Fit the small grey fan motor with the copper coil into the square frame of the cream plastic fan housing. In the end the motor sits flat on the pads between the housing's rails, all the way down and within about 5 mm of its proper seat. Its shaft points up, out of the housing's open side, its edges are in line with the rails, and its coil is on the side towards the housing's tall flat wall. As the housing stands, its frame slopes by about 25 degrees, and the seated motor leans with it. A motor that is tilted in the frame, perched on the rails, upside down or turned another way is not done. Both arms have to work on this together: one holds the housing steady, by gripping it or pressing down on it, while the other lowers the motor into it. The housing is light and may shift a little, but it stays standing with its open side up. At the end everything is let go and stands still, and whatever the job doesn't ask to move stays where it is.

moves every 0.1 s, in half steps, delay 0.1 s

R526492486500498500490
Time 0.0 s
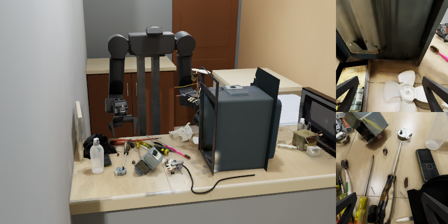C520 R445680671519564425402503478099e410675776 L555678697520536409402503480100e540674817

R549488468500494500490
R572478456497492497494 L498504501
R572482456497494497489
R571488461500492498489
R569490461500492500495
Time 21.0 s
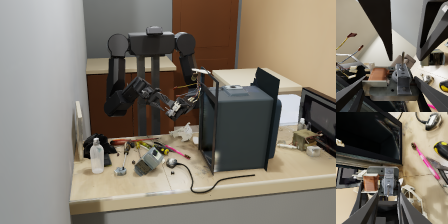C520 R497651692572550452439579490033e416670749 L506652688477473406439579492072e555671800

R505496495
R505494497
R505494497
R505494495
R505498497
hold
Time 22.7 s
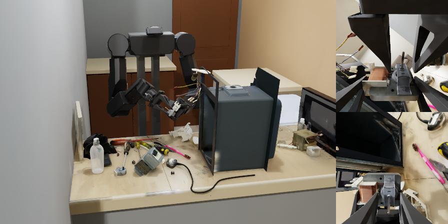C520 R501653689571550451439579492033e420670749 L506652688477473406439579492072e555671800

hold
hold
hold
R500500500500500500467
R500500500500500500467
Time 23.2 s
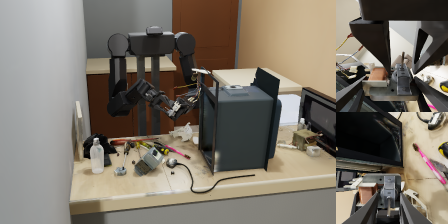C520 R502653688571550451439579492026e420670749 L506652688477473406439579492072e555671800

R500500500500500500481
R500500500500500500486
R500500500500500500486
R500500500500500500486
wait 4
L500500502500500500521
L500500502500500500521
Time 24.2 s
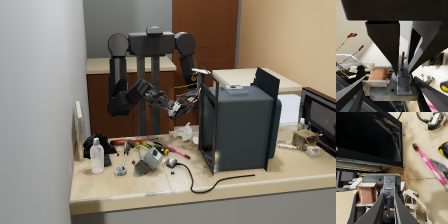C520 R502653688571550451439579492015e420670749 L506652688477473406439579492072e555671800

L500500500500500500519
R500496502 L500506500
R500492502 L500506502
R500492502 L500506502
R500492502 L500506502
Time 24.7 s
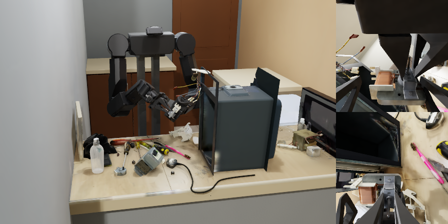C520 R502655688571552452438578493015e420670749 L506651688477472407439579491091e555671800

R500494502 L505512524502500500509
L512520546502500500509
L519526566502502499505
L524536573
L522526565
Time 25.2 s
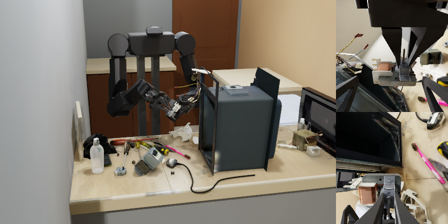C520 R502654688571551451439579493015e420670748 L508653696476471407439579491099e559669807

R499508512501498506490 L518520543515510497500
R501516523502496511490 L519514525526520494500
R501518529499494512490 L528500519525522490500
R499520531499496512490 L527494515523522489500
R493524529501496515490 L527488506521522489500
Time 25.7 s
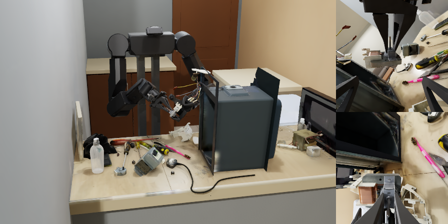C520 R503655692570555454435576492015e420670748 L512661706462492408444581516099e572661815

R496528534503494515490 L528490505521522489500
R496528534503494515490 L528494505523522489500
R496526532501496515490 L528496505523522491500
R497524530501496515490 L530496503521522489500
R496522532501494515490 L528500503523522489500
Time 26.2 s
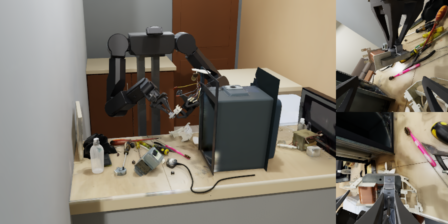C520 R502661700565563457428569492015e418669746 L517662708443517420457577547099e589648810

R495520528501494515490 L527500498523522489500
R496518526499496514490 L527506498525520490500
R497516522499496514490 L528510494526520488500
R498518526501494515490 L528518494528520488500
R495518521499496514490e503502503 L527514490527520490500
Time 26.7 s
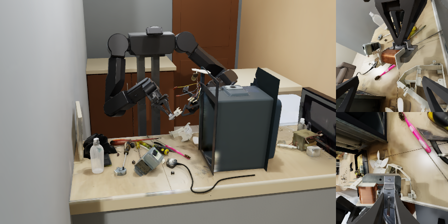C520 R502666708559571462421561491015e417668744 L521663710429539441476565572099e599635801

R497518522499496514490e504506509 L527518490528520488500
R498532526503498513490 L528518486528518488500
R504536534505494514490 L526516486527518490500
R502534525505496514490 L520518484529518492500
R502532517503496515490 L514518483529520492500
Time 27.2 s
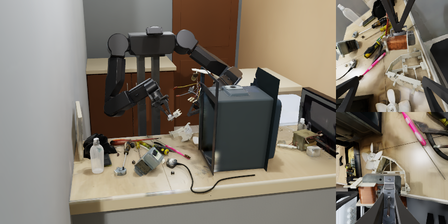C520 R501669714553576463416553488015e418667742 L527667710425559469500546589099e602627787

R501530506501498515490 L511518480529520492500
R502526500499498512490e509502504 L513516479529518492500
R501526496499500512490e508506510 L515518479529518490500
R505532503505500512490 L515520481527520490500
R506532501505498512490 L509516481529520492500e476442410
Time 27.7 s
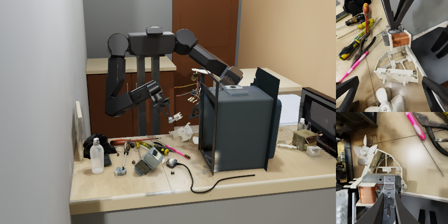C520 R502673715547581465412545485015e420667741 L530670709427568502522521595099e598622768

R505532497502498511490 L505514487531518491500e473428407
R505522497500498508490 L507520489517512488500
R505516497501500506490 L497522493505502495500
R506512499501500506490 L494522507
R507510497 L492524508504500499500e495484486
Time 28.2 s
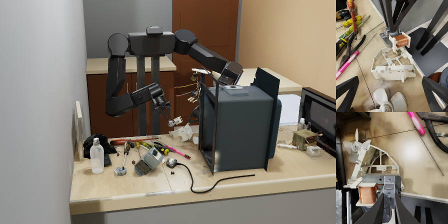C520 R503678715543584468410540485015e421667741 L530672706431570520534506594099e594612753

R507508496499500506490e512502503 L487524509e494478482
R505510495 L500520508505502495500
R504512499 L501504494
R498510500 L499502496
R498510500 Le496488491
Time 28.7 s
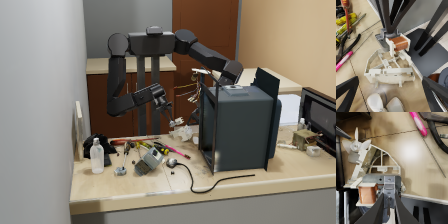C520 R504679715541585467409538484015e422667741 L528676708432569522534504594099e593610752

R498512501 Le496488491
R498510501
R500506500
R500506502
hold
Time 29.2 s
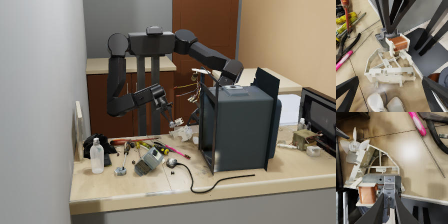C520 R504679715540585467409537484015e422667741 L528676708432570522534503594099e593609751

hold
hold
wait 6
R504504499502498500490 L488512505501496502500
R506506499 L479522509501494502500
R504504499 L485524511
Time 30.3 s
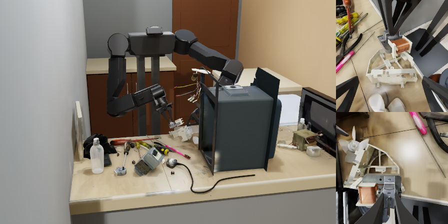C520 R504680715540586468409537484015e423667741 L527677707431570521532504594099e593609751

R506506501502496500490 L482524516e495506497
R506508501 L483520510e494500492
R504506499 L492522515
R504510501 L493508504
R506512499 L493508504
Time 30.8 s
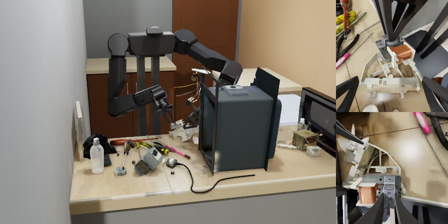C520 R505682715541586469409537483015e423668742 L524681709430569521531503595099e592611750

R506516501 L492510506
R504510499 L494508509
R504510501e500498498 L494508509e499494496
R504512499 L494508507e499492494
R500508498 L502508509
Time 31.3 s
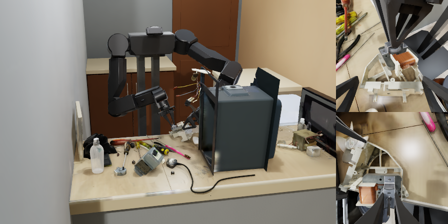C520 R507685714541586469409538483015e424668744 L522683709430568520531503595099e591611749

R500504502
hold
hold
hold
L500500502500500500477
L500500502500500502477
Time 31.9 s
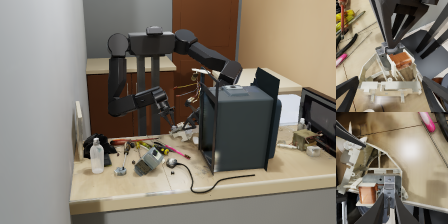C520 R507685714541586469409537483015e424668744 L522683709430569521531503595094e591610749

L500500500500500502488
L502500500502500500492
L501502502502500500492
L500500500500500500492
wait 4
R500502500500498502490
R502506500500496502490
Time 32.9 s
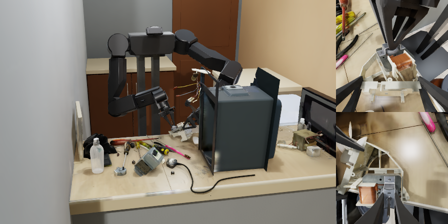C520 R507685714541586469409537483015e424668744 L522683709430568521531503595085e591610749

R504510499
R503516497
R499514496
R494516499
R494516499
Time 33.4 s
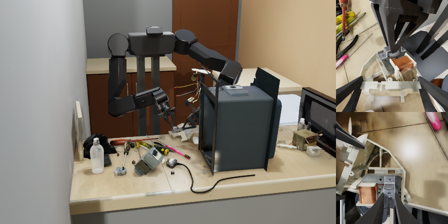C520 R508687715541586470409537480015e424669744 L522683709430568521531503595085e591610749

R492518500
R494518501
R496518501
R498520500
R498518500
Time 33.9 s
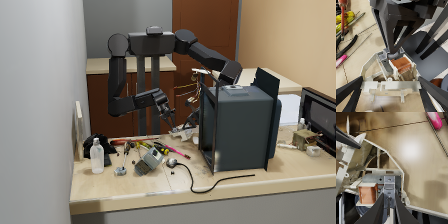C520 R508689714541586470409537480015e423669746 L522683710430568521531503595085e591610749

R498518500
R500518500
R502518500
R502516500
R502514500
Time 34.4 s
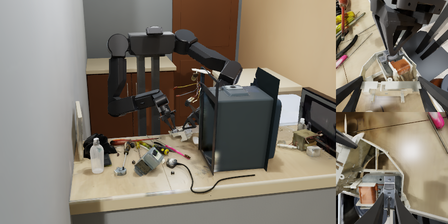C520 R508691714542586469409537480015e423670747 L522683710430568521531503595085e591610749

R501512502
R501510502
R500510502
R500510502
R500508502
R500508502
R500506500
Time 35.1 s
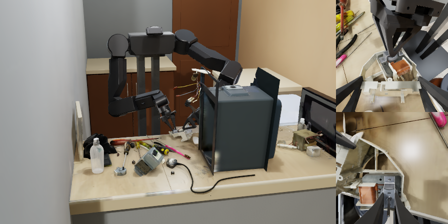C520 R508691714542586470409537480015e423670748 L522683710430568521531503595085e591610749

R500506500
R500506500501500502514
R500506500501500502511
R500504500500500502509
hold
hold
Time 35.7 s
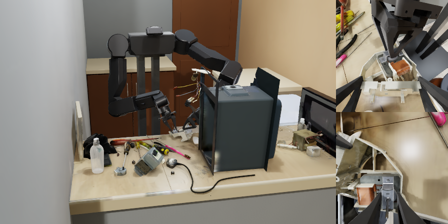C520 R508692714541586470409537481023e423670748 L522683710430568521531503595085e591610749

hold
R496490501
R493480503
R487462509492502498500 L500500500500500500516
R481446512484504496500 L500500500500500500516
R483436519479502493506 L515488495500500500511
R477440517477504494506 L529474492
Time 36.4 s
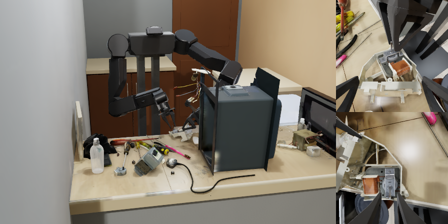C520 R506686717540585465408536483025e424670748 L522683710429567522532502595099e591610749

R482460514484500496508e488506516 L530472487
R491476510493496496505e492508523 L530478487
R488492507 L520488492e507472497
R490490506499502498500 L518490494e505472495
R492486500 L522488495
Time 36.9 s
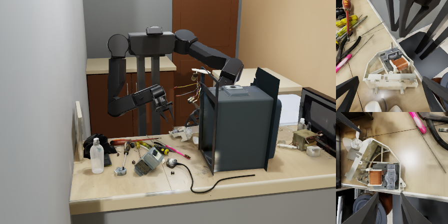C520 R504680719540581457409536481032e422671750 L526678708429567522533503595099e592606749

R493488504497500497500e498508524 L520488494
R493488503e499510531 L515490495
R492496508 L511494496
R499490504 L511498496
R498488500 L509500498
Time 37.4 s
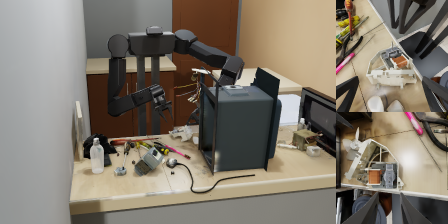C520 R502680720540580456408535481032e422672754 L527676708429567522532504595099e593603749

R498490500 L509500498
R498490500 L509500498
R498490500 L509500498
R498494500 L509500498
L507500497
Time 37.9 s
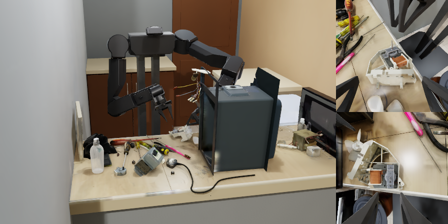C520 R502678720541580455409536481032e422672754 L528675708429567522532503595099e593603749

hold
hold
hold
hold
hold
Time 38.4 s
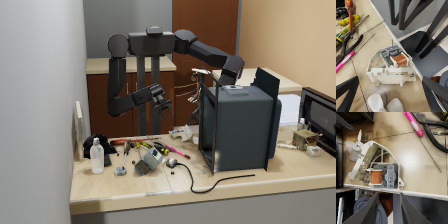C520 R502678720541579455409537481032e421672754 L528676707429567521532503595099e593603749

hold
hold
hold
hold
hold
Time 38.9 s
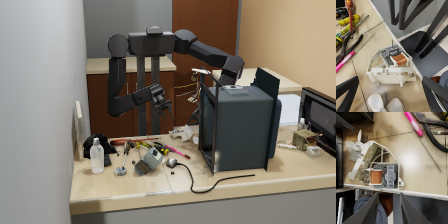C520 R502678720541579455409537481032e421672754 L528675707429567521532503595099e593603749

hold
hold
hold
hold
hold
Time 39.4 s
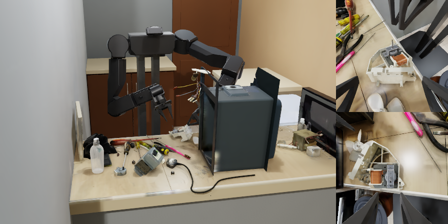C520 R502678720541579455409537481032e421672754 L529676707429567521532503595099e593603749

done
